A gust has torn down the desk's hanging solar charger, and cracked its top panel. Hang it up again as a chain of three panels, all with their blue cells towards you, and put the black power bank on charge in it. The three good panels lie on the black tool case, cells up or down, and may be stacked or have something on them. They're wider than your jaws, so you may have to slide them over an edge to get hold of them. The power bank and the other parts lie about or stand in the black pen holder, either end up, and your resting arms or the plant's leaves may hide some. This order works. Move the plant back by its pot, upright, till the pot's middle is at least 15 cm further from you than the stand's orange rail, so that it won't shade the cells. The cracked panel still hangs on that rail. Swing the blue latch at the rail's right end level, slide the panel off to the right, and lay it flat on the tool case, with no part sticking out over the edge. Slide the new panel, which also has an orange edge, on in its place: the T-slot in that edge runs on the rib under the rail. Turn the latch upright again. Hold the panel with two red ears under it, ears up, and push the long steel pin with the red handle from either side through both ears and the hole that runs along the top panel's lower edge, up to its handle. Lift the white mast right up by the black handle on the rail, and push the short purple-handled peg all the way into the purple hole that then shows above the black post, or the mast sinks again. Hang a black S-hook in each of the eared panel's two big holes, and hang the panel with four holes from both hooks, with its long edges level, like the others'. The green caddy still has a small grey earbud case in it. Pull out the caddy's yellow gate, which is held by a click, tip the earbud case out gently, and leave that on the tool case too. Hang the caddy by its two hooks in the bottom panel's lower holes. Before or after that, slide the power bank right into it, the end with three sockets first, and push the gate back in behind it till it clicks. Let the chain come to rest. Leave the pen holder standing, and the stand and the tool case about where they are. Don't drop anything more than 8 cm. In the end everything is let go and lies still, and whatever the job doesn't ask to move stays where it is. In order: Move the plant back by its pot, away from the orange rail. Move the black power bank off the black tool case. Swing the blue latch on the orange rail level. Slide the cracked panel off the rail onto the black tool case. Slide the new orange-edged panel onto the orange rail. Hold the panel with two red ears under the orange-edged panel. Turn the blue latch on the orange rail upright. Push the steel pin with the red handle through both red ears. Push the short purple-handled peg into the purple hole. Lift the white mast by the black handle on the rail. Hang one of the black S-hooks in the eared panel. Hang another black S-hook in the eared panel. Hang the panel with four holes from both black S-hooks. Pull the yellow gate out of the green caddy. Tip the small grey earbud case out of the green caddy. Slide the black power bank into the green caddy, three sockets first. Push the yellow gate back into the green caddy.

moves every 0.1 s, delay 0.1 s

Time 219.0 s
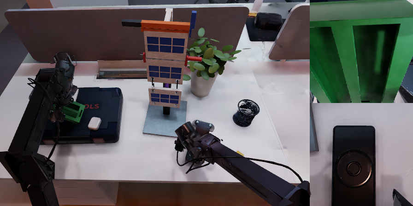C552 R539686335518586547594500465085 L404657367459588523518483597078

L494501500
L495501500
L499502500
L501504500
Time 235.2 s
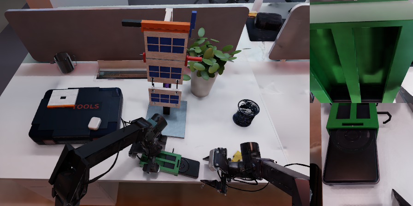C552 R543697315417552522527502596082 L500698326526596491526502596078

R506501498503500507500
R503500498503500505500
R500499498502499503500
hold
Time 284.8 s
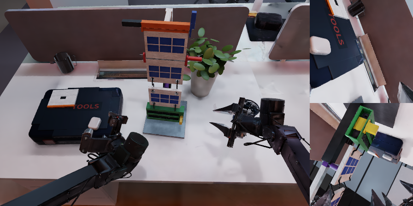C552 R549650347427543553466544417038 L454647339454527584533417545088

hold
hold
hold
hold
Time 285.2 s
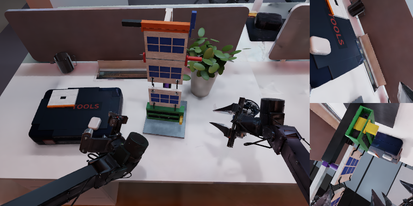C552 R549650347427543553466544417038 L454647339454527584533417545088

hold
hold
hold
hold
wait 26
done
